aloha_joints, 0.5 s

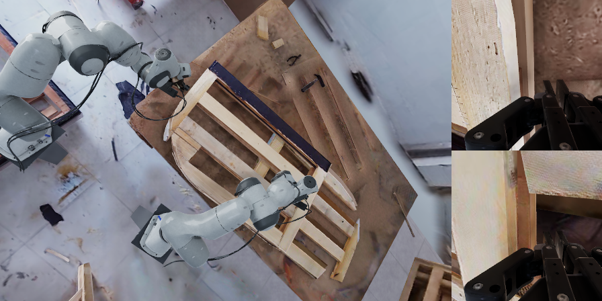R joints -14 49 -29 -89 -3 155 -29, 595 -915 98, 8 -50 -86, -1 87 -50, 9. L joints 0 45 -29 -108 -8 172 -11, 628 20 41, 22 -45 -86, 3 89 -46, 10. Camera -12 8 1405, 36 -26 -90, 55 -72 43
[-0.003, 0.792, -0.512, -1.891, -0.135, 2.994, -0.191, 0.11, -0.252, 0.859, -0.511, -1.561, -0.049, 2.703, -0.506, 0.10]

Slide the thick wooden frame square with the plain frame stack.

[-0.012, 0.803, -0.507, -1.885, -0.130, 3.002, -0.195, 0.11, -0.256, 0.865, -0.509, -1.555, -0.047, 2.705, -0.505, 0.10]
